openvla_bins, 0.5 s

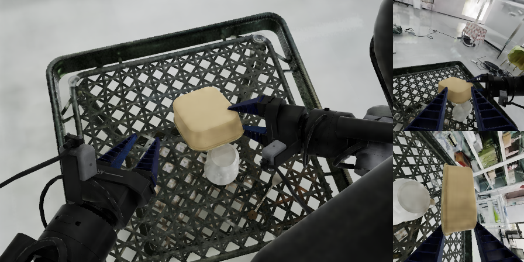R 76 -26 909, -88 -10 46, -21 -79 -58, 45. L -82 15 696, 39 -74 56, 89 14 -43, 41. Camera 958, 0 -40 -92

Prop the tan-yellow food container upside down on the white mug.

128 140 155 130 127 127 73 128 128 128 128 128 128 103
